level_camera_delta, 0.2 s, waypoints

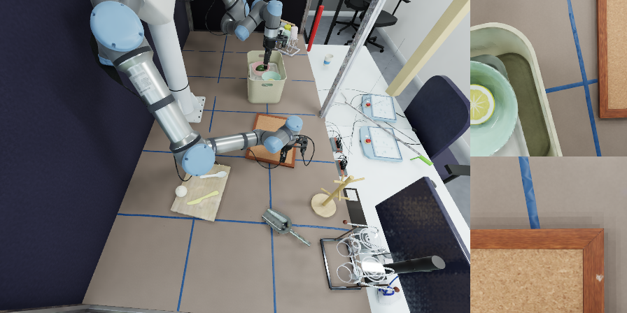R 273 971 661, 3 99 11, -24 12 -96, 87. L 195 725 1172, -1 100 -6, -26 -6 -96, 87. Camera 1037, 0 83 56, 100 0 0

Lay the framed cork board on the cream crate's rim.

R500500500500500500501 L486495468499500501501
